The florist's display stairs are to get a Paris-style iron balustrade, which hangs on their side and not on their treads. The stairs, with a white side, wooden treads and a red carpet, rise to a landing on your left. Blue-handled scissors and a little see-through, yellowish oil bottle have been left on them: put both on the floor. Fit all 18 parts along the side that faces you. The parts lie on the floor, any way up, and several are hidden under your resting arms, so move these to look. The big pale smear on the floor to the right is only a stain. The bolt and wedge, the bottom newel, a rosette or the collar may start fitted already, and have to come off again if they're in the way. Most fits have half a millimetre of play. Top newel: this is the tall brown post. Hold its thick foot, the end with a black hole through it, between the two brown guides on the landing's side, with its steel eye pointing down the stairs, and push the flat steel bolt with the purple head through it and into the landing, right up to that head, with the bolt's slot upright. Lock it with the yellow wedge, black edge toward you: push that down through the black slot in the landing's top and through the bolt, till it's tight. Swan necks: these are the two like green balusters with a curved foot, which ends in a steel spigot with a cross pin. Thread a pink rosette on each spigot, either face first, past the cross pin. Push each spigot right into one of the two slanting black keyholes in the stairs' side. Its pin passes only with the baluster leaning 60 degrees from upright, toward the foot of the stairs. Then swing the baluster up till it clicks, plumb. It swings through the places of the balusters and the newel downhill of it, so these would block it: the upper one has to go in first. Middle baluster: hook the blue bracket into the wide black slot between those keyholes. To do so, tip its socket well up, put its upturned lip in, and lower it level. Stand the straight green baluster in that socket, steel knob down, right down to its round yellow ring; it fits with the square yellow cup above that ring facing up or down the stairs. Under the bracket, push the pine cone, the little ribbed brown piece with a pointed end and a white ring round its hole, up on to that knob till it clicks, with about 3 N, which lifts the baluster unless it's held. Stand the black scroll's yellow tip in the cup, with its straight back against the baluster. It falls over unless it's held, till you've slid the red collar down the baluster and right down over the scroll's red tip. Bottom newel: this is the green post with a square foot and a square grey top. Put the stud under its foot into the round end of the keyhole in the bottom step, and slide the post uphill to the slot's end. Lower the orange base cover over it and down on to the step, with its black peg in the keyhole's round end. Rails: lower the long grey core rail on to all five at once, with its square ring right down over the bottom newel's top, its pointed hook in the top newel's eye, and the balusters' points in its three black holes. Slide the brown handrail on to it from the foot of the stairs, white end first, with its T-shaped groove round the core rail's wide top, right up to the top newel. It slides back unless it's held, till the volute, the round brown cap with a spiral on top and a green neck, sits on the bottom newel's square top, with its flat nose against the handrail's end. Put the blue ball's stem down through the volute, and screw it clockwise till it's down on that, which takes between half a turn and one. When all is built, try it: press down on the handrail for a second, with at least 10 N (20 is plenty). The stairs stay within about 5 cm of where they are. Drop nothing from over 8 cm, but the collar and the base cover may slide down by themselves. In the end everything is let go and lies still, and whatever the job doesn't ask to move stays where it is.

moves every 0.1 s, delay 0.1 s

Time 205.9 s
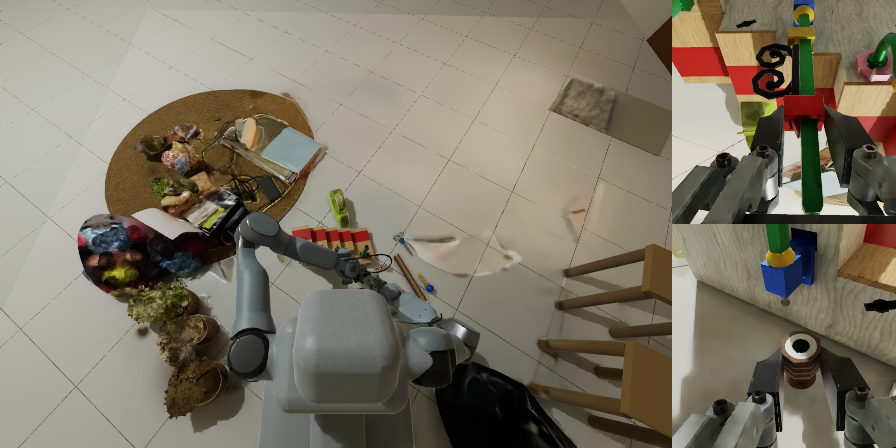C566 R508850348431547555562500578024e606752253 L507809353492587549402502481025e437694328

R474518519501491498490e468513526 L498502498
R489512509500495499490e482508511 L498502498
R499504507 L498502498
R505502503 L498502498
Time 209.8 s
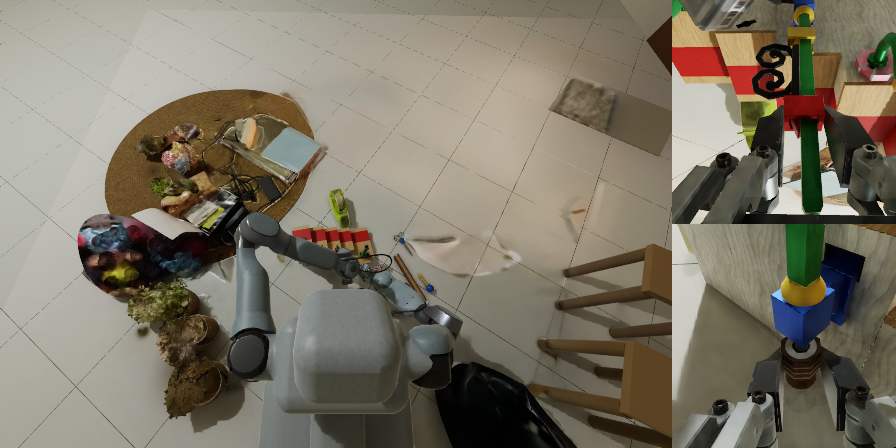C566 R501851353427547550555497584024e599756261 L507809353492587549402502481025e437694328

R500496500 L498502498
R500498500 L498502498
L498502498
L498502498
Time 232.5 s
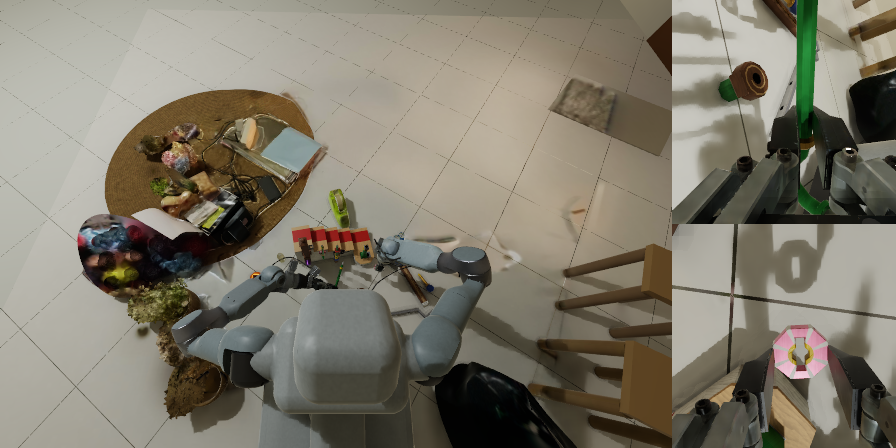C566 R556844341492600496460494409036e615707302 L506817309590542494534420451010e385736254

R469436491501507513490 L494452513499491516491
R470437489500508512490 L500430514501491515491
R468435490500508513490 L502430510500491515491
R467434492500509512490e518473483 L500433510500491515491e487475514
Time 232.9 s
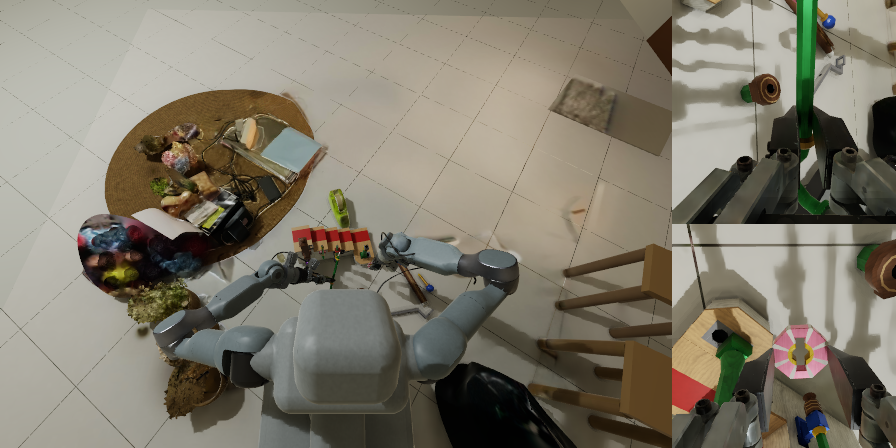C566 R544818336474597498450485414036e625695295 L501798316576565506562431462010e379727255

R469436491499511510490e514472487 L499432513501491516491e492478527
R470436491498511507490 L498435515501489517491
R472437490497513506490 L498435515500488518491
R471436492497513505490 L500455526499479515491e521502557
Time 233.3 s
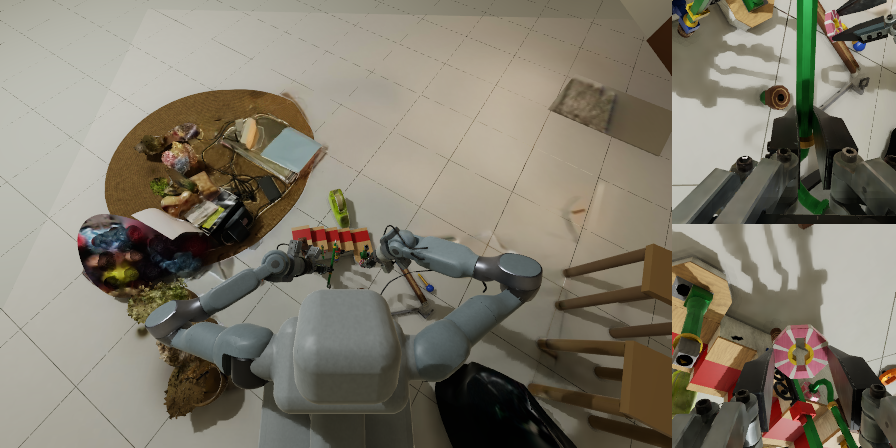C566 R531793332462593500437474427036e630684290 L498774322556581516582448475010e380723266

R472437490496513504490e500469499 L501477535498471513491e530508559
R472437491497513504490 L504502532497471509491
R471437491497514504490 L504516534497470506491
R476449493498511503490 L503518525497476504491
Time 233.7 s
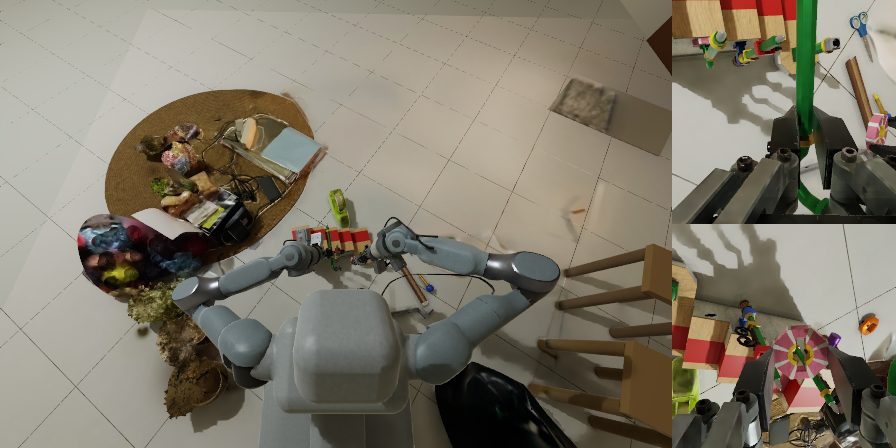C566 R519767327457590501424464446035e630673289 L498770338532588535590461517010e391727285

R482461497499507502490 L502514517498483503491e516494527
R492480499500503501490e497484501 L500508507498492502491e504486518
R494491499e498490500 L499503502
L500502498
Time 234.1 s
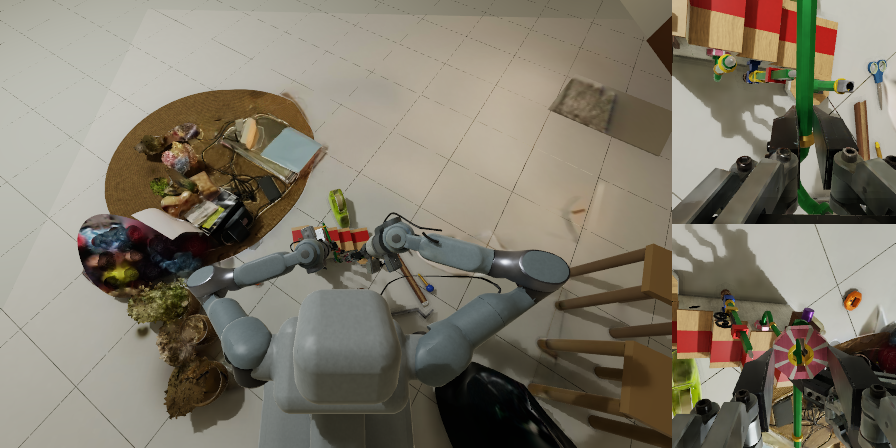C566 R515758326455589503421462451035e629667289 L499773343524589538588463530010e397728292

L500502497
L500502497
L500502498
hold
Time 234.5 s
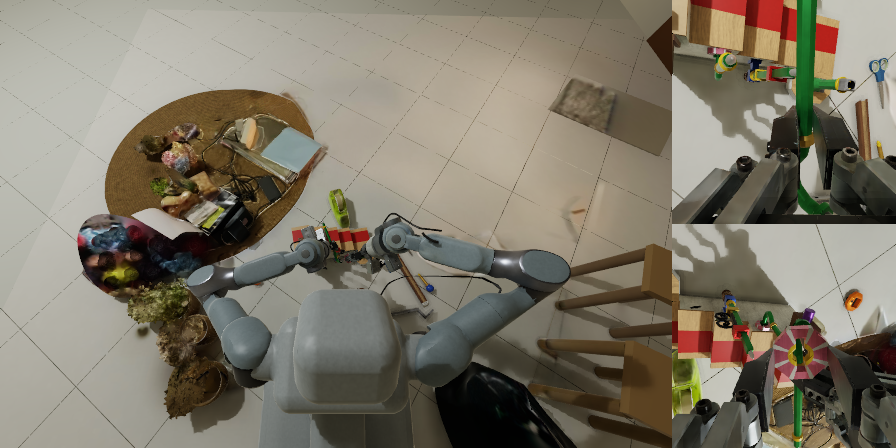C566 R515758326455589503421462451035e629666289 L499774342524589538588464530010e397728292

hold
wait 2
R498498500497501498490
R497496500494503496490
R498499504497503496490
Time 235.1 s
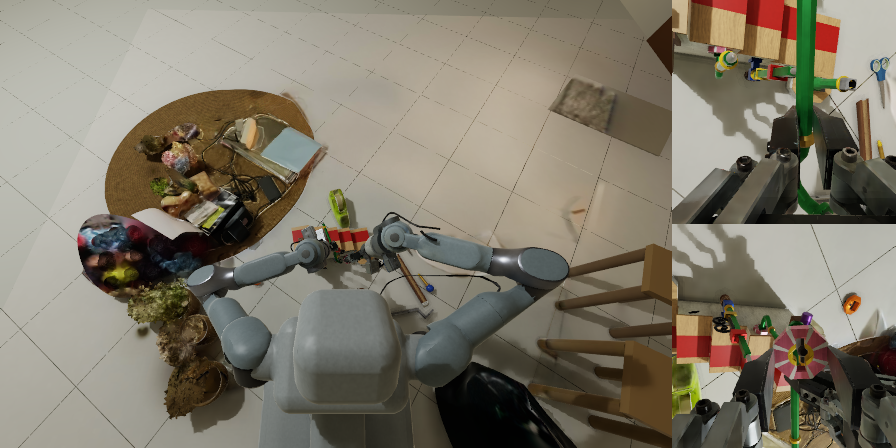C566 R514757325457590500420462454035e628665291 L499774342524590538588464530010e397728292

R498504505
R499504501
R501502501e497494502
R501501502e498494501
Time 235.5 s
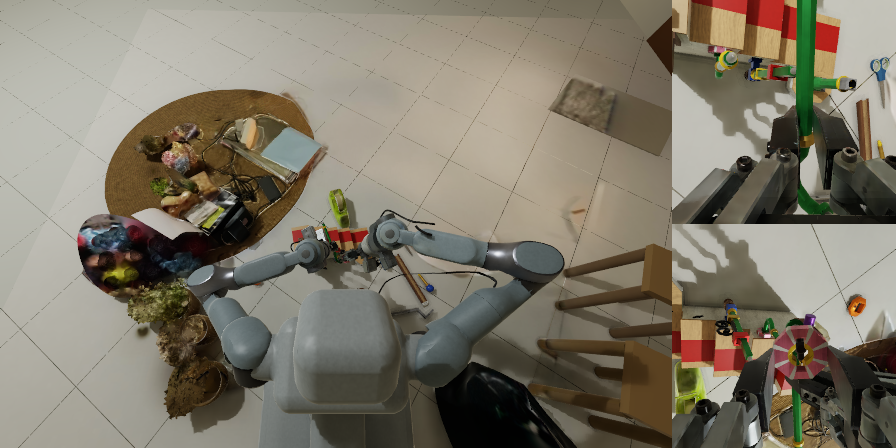C566 R513758325459591500419463455035e625663294 L499774342524590537588464530010e397728292

R501500502
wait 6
R500501501
R500502501499500500490
R500502501
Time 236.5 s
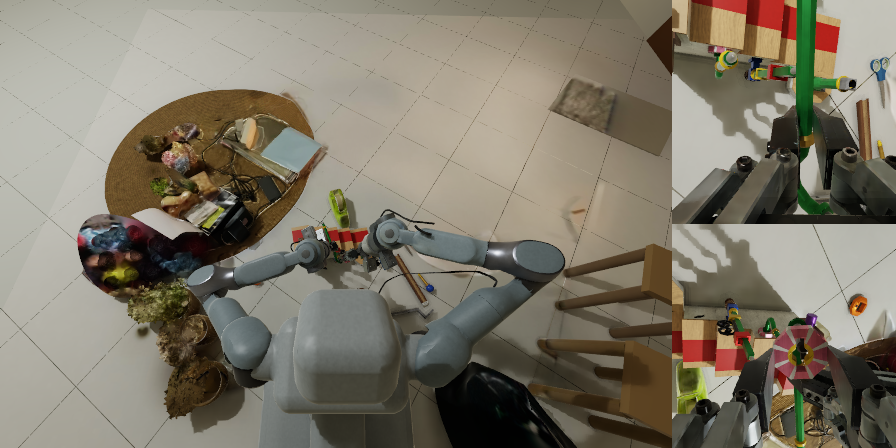C566 R513758326459591500418463455035e625662294 L499774342524590537588464530010e397728292

R499502499
R498503498e495491503
R497505498e494490504
R499505500
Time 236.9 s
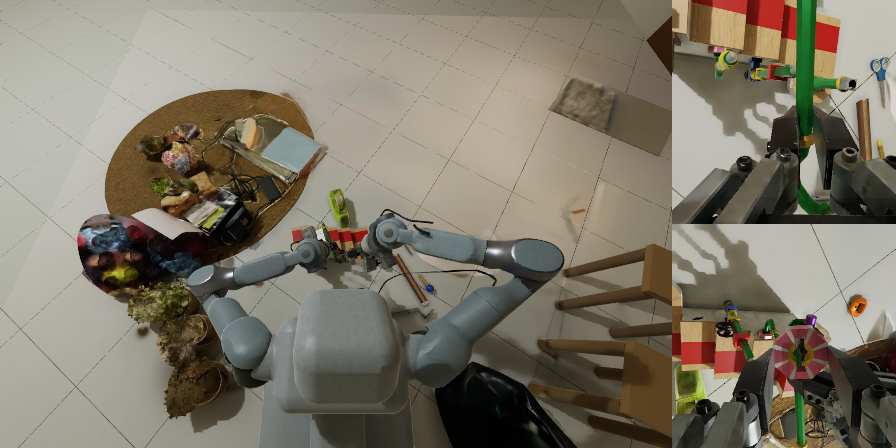C566 R513759326459591499418463456035e624661295 L499774342524590537588464530010e397728292

R499505500
R499506500
R499506499
R499506500e494493504
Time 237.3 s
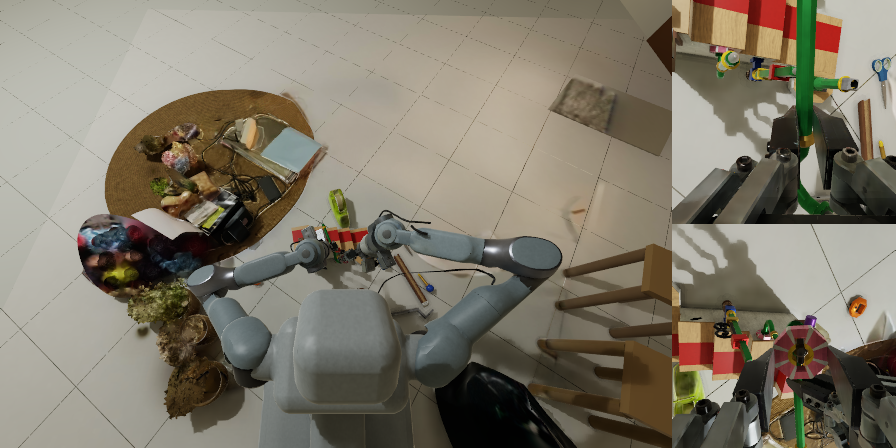C566 R512761326459591499418463456035e622660296 L499774342524590537588464530010e397728292

R499505500e494492504
R500503500
hold
hold
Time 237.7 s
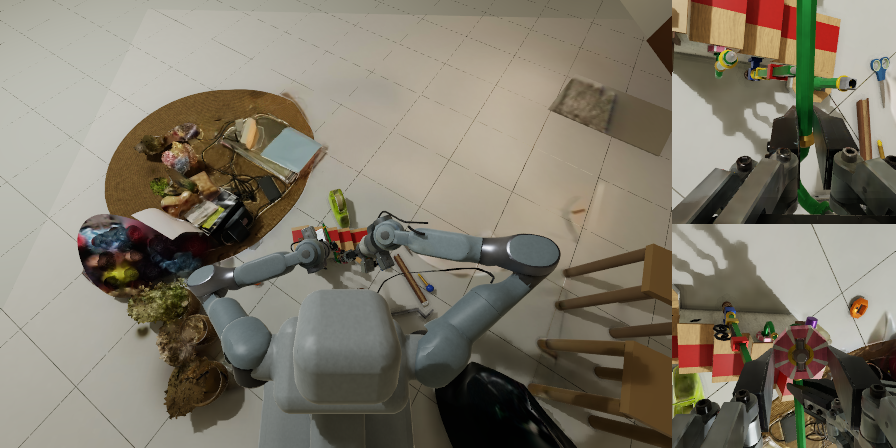C566 R512762326459591499418463456035e621659298 L499774342524590537588464530010e397728292

hold
R498507500
R496513500
R494516499
R494515498
R496509498
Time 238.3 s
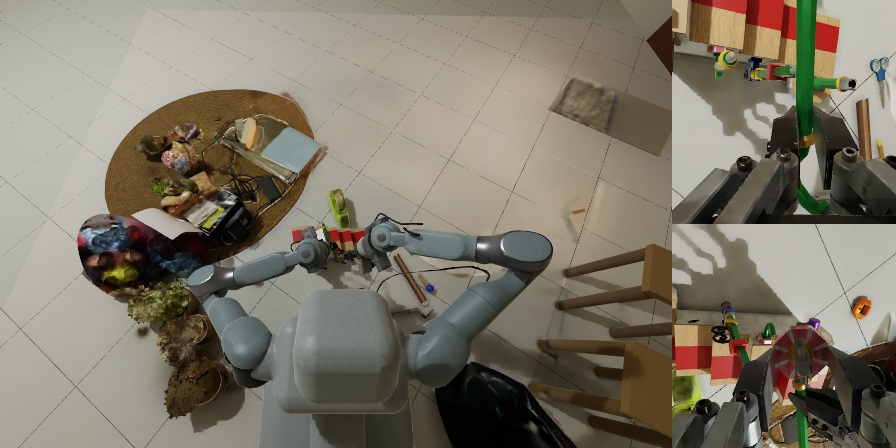C566 R510766326459591500418463455035e619660300 L499774342524590537588464530010e397728292

R499503498e496497503
R500501498e497496501
hold
hold
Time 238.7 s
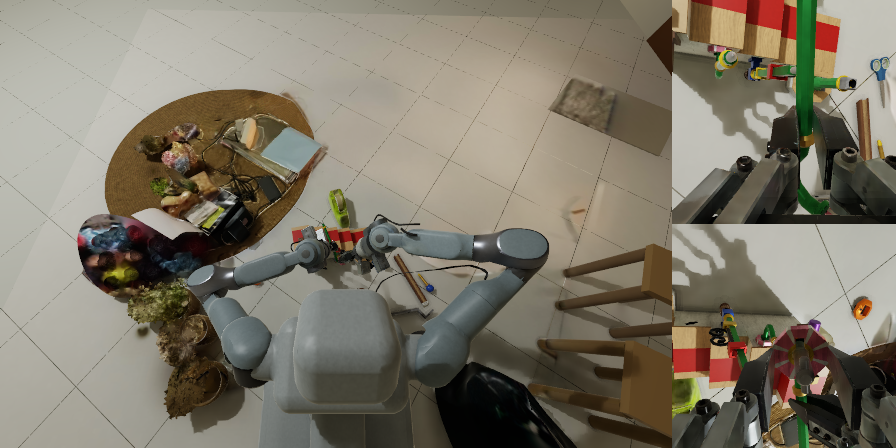C566 R509768326459591500418463456035e618659301 L499774342524590537588464530010e397728292

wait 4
R500500499500500499514
R500500499500500499511
R500500499500500500509
hold
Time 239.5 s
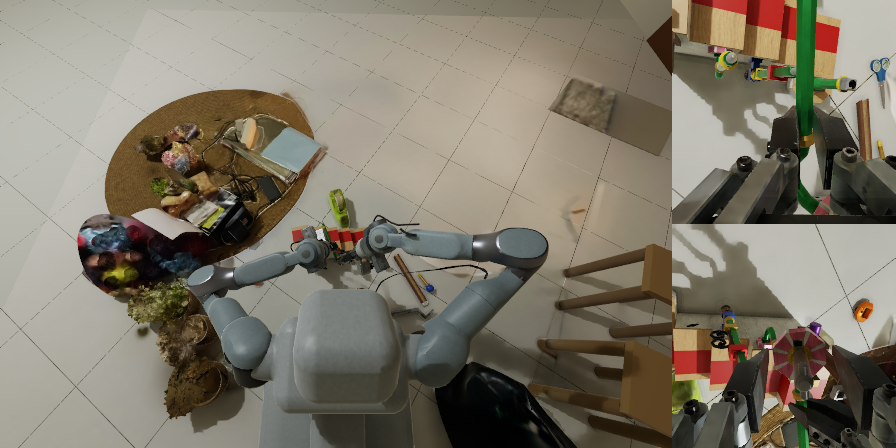C566 R510768325460592499418464456045e618659301 L499774342524590538588464530010e397728292

hold
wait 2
R505486501
R511473502
R513467503
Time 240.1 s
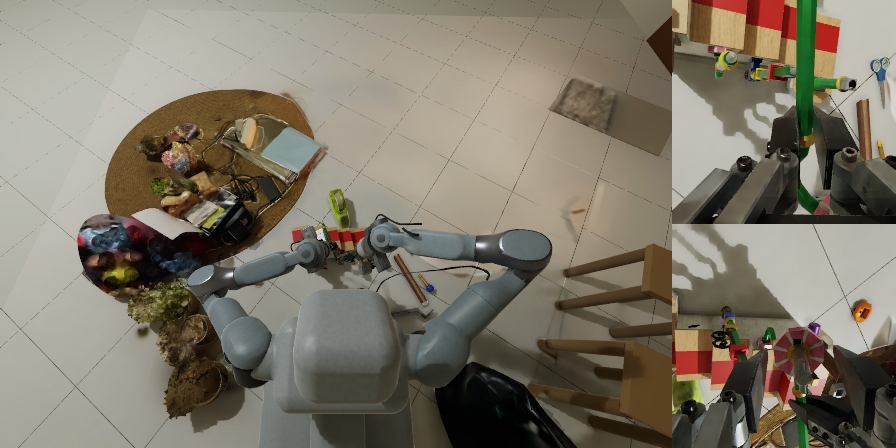C566 R511765325459591499418463456045e619658299 L499774342524590538588464530010e397728292

R513467501
R507480501
R502493502
hold
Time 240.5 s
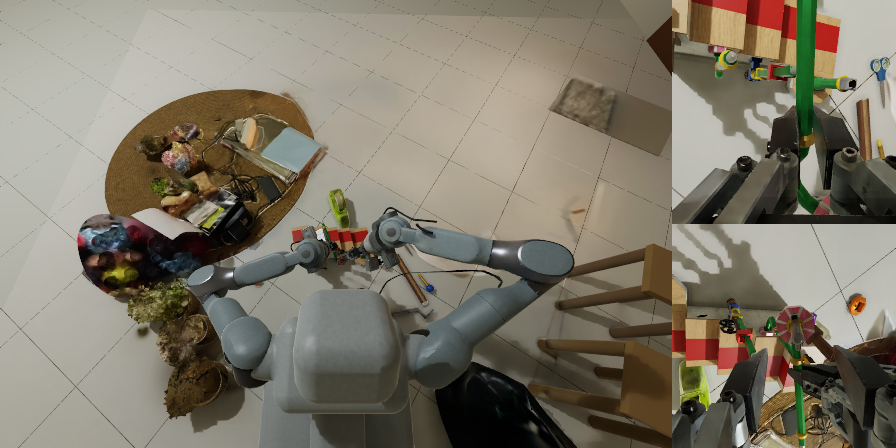C566 R515755326459591500418463456045e624654292 L499774342524590537588464530010e397728292

hold
R501500500500499500490 L498489496509513500491
R501500500500499500490 L497479493518526500491
R500500501500500500493 L496478486520530500491
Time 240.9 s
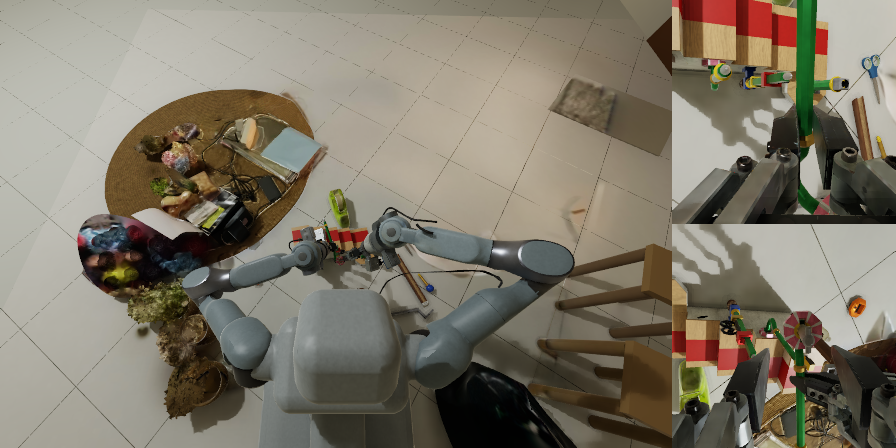C566 R515755325459591499418463455038e623654292 L498769343532584544592461508010e390723286

L497480483519531500491e457466458
R491513499491509506500e496503506 L495485481518530500491
R483526498482517511500e496514512 L493489480519529500491
R485535498477520511500 L491496477519530501491
